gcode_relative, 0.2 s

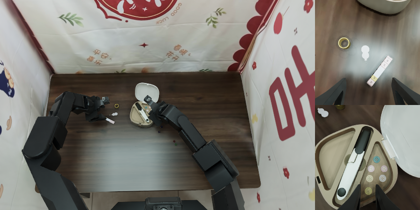R 540 29 62, 37 44 -82, 77 -63 1, 19. L 547 260 58, 9 -50 -86, -98 -18 0, 59. Camera 56 24 1254, 40 -2 -91, -2 -100 1

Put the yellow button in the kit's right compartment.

T1 G91 G1 X0.0 Y-1.6 Z12.5 A-0.5 B0.2 C0.5 S20.1
T2 G91 G1 X0.0 Y0.0 Z0.0 A0.0 B0.0 C0.0 S59.7
